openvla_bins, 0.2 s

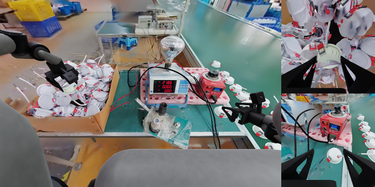R 450 66 568, -27 -34 90, 96 -20 22, 85. L -353 -38 562, 0 70 71, -59 57 -57, 68. Base. Camera 556, 0 -70 -72

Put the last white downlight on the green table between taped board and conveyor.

123 123 117 130 121 123 243 133 112 111 128 138 138 127 128 128 128
